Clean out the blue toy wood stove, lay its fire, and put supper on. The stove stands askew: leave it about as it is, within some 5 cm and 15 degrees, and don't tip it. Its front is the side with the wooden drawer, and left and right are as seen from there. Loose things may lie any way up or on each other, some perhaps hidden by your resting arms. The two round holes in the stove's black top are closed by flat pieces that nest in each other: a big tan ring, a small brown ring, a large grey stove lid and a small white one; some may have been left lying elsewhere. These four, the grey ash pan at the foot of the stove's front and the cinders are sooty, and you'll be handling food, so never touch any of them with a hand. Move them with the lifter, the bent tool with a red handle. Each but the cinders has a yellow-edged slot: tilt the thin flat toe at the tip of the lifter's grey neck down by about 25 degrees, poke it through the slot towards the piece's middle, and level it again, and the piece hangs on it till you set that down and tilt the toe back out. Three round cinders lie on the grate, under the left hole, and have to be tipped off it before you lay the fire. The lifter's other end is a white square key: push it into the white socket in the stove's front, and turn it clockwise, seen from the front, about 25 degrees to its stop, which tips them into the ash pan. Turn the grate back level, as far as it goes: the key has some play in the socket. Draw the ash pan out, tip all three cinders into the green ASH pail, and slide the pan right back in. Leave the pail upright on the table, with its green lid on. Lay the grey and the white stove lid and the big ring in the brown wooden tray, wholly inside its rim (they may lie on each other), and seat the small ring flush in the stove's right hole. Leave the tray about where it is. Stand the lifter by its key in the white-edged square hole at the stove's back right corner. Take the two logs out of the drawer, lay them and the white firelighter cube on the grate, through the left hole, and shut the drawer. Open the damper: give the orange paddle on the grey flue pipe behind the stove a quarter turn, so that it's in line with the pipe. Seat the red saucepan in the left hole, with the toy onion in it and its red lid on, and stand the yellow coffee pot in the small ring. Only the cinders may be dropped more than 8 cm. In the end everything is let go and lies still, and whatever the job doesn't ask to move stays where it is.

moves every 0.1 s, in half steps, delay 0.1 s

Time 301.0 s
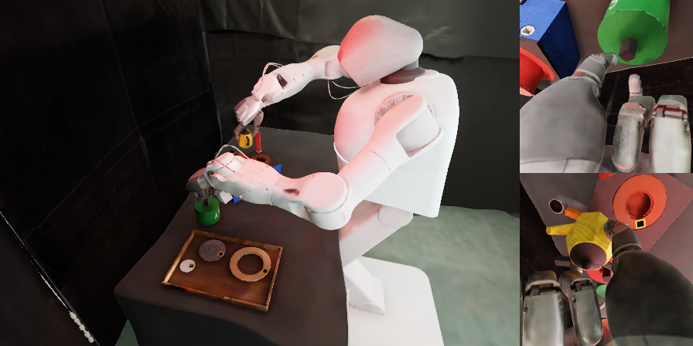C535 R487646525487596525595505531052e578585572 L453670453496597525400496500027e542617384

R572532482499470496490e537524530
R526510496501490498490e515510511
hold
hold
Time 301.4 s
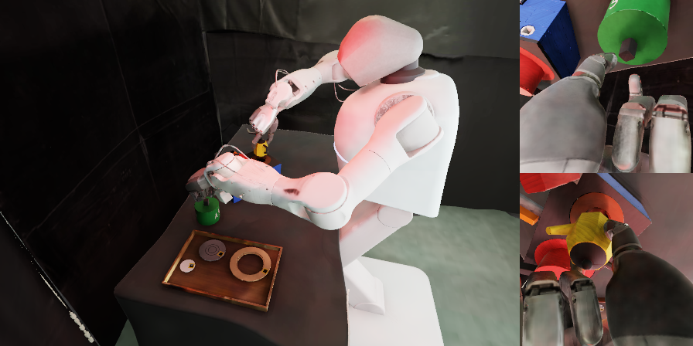C535 R503654520485596523585501553052e586591579 L453670453496597525400496500027e542617384

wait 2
R502508501
R502514501
R500514500
R498512499
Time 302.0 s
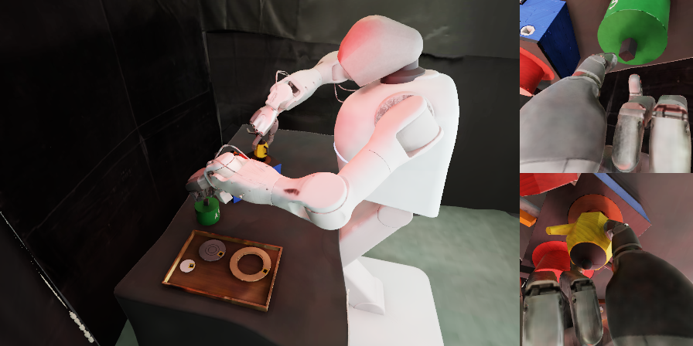C535 R503655521486596523585500553052e586592579 L453670453496597525400496500027e542617384

R498510499
R500510500
R500510500
R498508499499500502490
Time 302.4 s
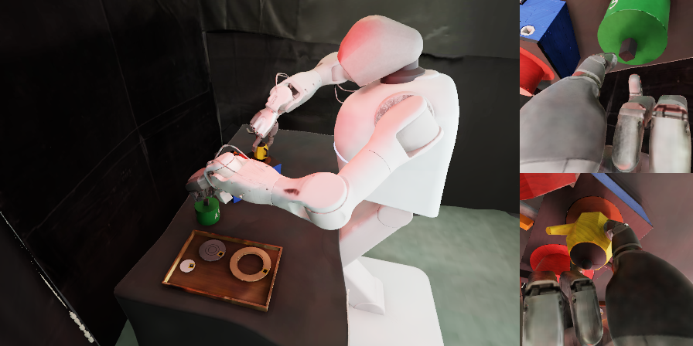C535 R503658521486596523585500553052e586593579 L453670453496597525400496500027e542617384

R498506499
R500506500
R500506500
R498506499
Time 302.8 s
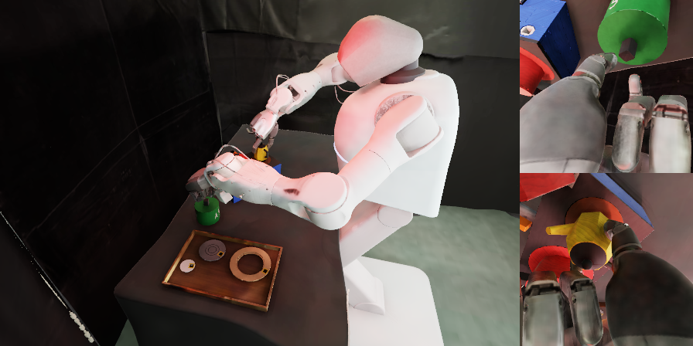C535 R503659521485596522585501553052e586593579 L453670453496597525400496500027e542617384

R498508501
R498506499
R500504500
R500506500
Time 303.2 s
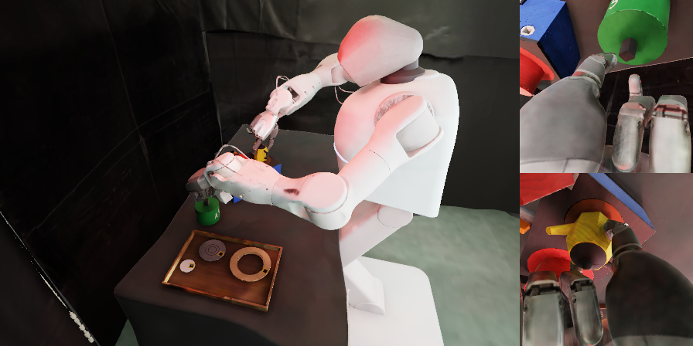C535 R503661521485596522585501553052e586594579 L453670453496597525400496500027e542617384

R498506499
R498504499
R500506500
R500506500
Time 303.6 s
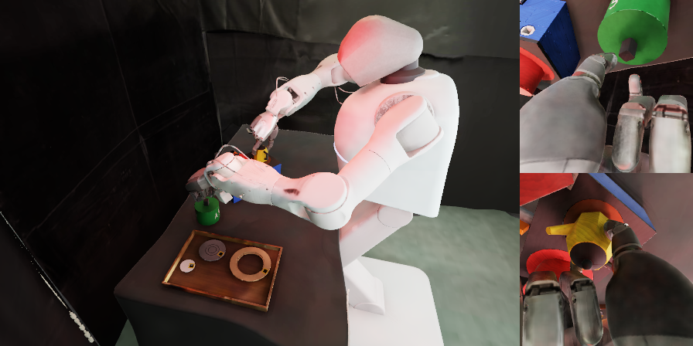C535 R503662521485596522585501553052e585594578 L453670453496597525400496500027e542617384

hold
hold
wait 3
R500500500500500500520
R500500500500500500520
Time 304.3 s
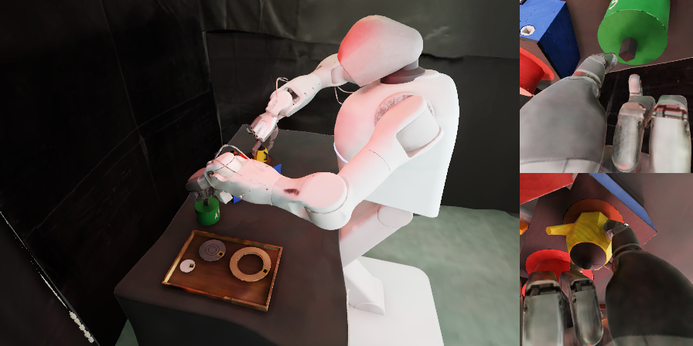C535 R503662520485596522585501553052e585595578 L453670453496597525400496500027e542617384

R500500500500500500515
hold
hold
hold
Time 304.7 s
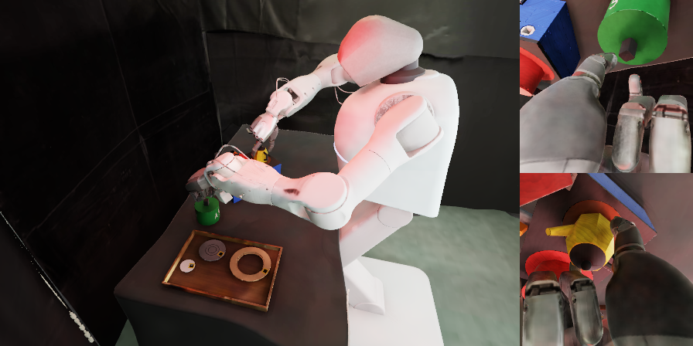C535 R503662521485596522585501553066e585595578 L453670453496597525400496500027e542617384

hold
R501492498
R501486498
R502482499
R503482497
R503478497
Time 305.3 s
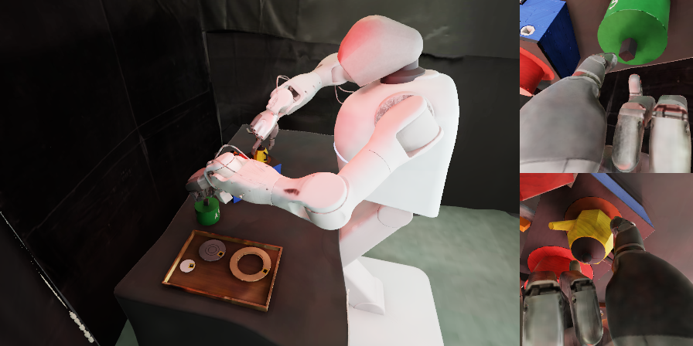C535 R503659520485596522585501553066e586593579 L453670453496597525400496500027e542617384

R503474497
R503482497
R503482497
R503476497
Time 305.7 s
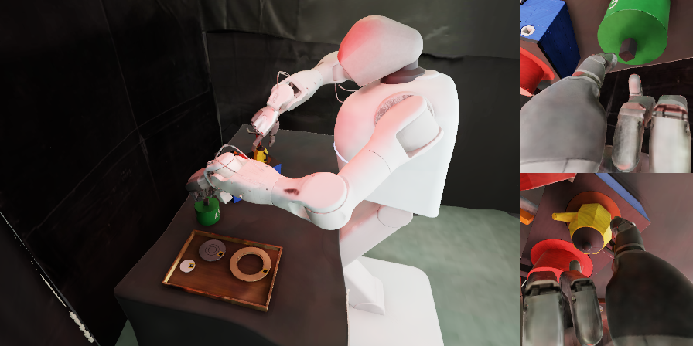C535 R504655519485596522585501553066e586592579 L453670453496597525400496500027e542617384

R502482499
R502482499
R503476497
R501482496
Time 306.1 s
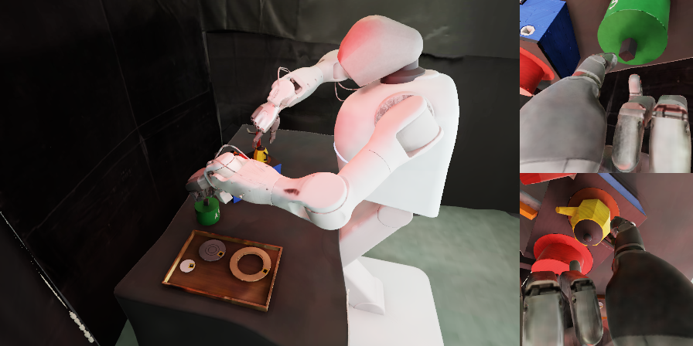C535 R504650519485596522585501553066e586590579 L453670453496597525400496500027e542617384

R501494498
hold
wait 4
R506490514498502499500e512496508
R520464550496508501500e546490529
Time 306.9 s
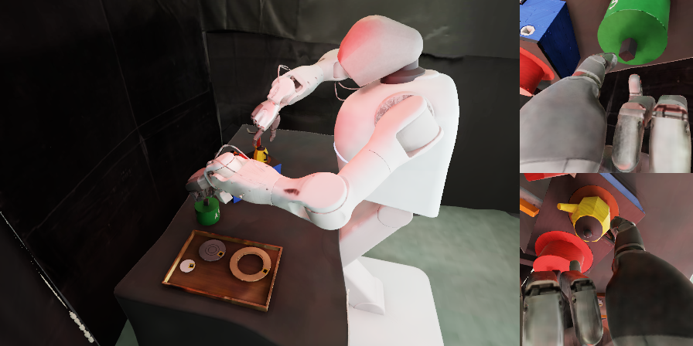C535 R505648519485596522585501553066e589589581 L453670453496597525400496500027e542617384

R540438588493516502500e584484547
R556422603489520503500e610482552
R564420599488520505500e617486542
R561434579493518504500e604492528
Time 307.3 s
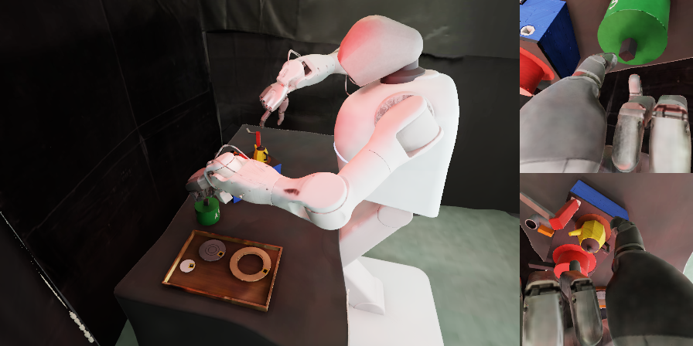C535 R515634537486597517590506543066e605586589 L453670453496597525400496500027e542617384

R542460548495510503500e567496514
R516486517e526500504
R501498502
hold
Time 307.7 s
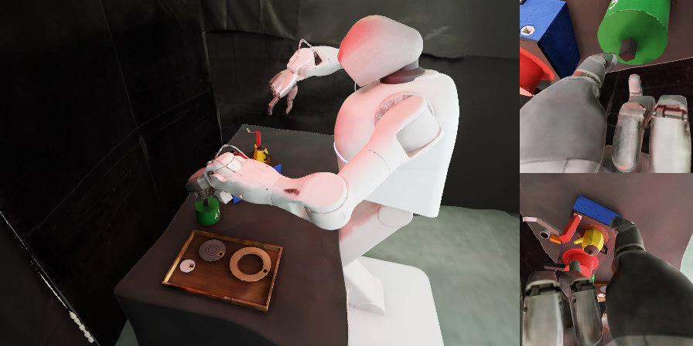C535 R522627545485598515593509537066e618585592 L453670453496597525400496500027e543617384

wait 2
L508504486504498495500e507502490
L533506445507496483500e529500461
L563500398510496474500e554492427
L585484371512498468500e572476407
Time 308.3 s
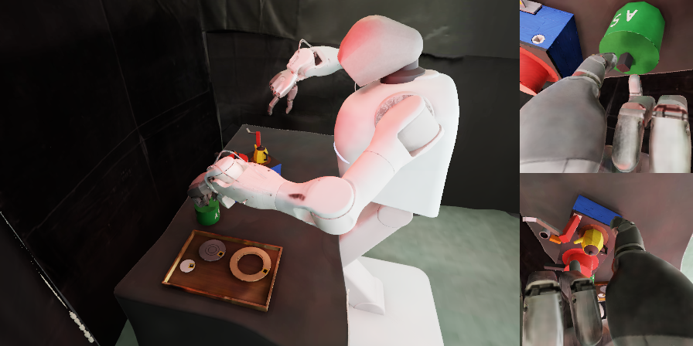C535 R522627545485598515593508537066e618585592 L458671445504596529400505498027e547617378

L600460370510502467500e579454405
L605436388506508473500e576436415
L598428417501512475500e562428433
L582436450500514481500e543432457
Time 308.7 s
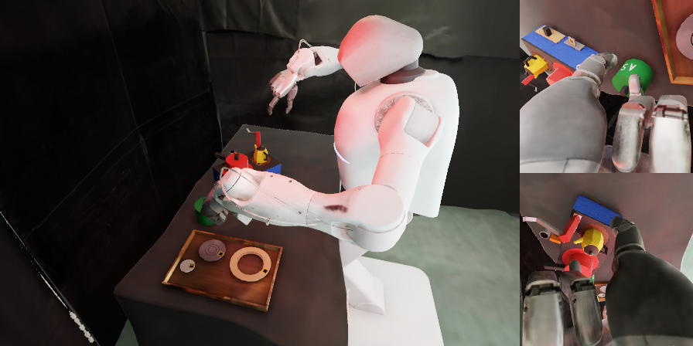C535 R522627545485598515593509537066e618585592 L480660421527590535404528504027e562607360

L549460475499510489500e524456476
L519488491499504496500e509484492
L504498499
hold
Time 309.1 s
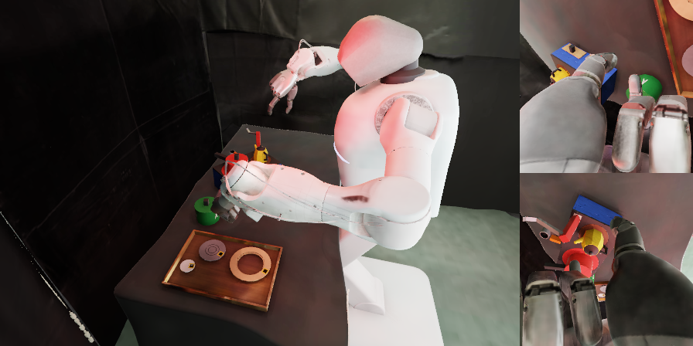C535 R522627545485598515593509537067e618585592 L489653416535587533407534509027e567599355

hold
hold
hold
hold
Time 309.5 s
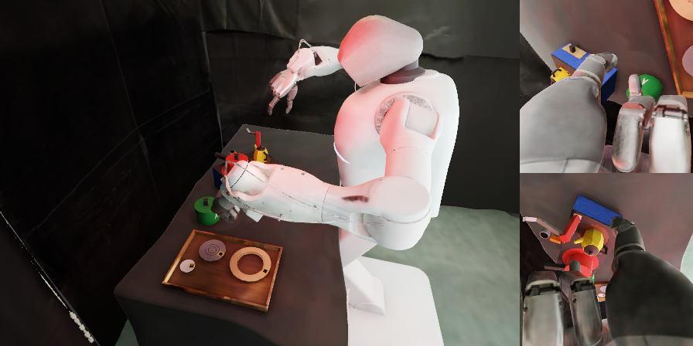C535 R522627545485598515593509537067e618585592 L489653416535587533407534509027e567599355

hold
hold
hold
hold
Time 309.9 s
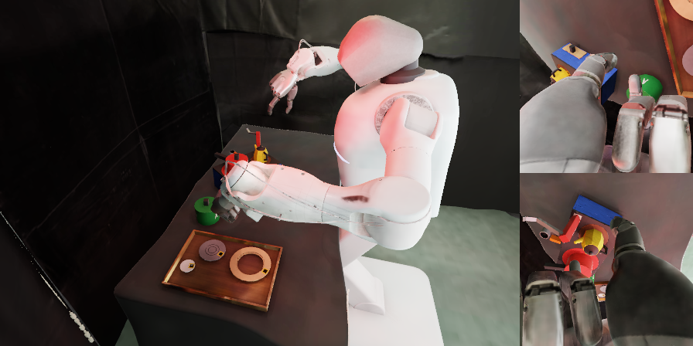C535 R522627545485598515593509537067e618585592 L489653416535587533407534509027e567599355

hold
hold
hold
hold
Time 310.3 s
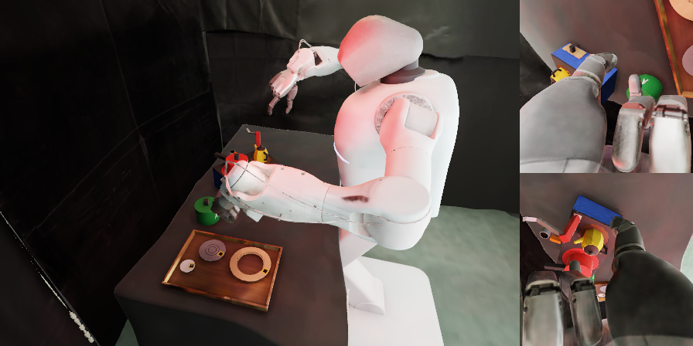C535 R522627545485598515593509537067e618585592 L489653416535587533407534509027e567599355

done
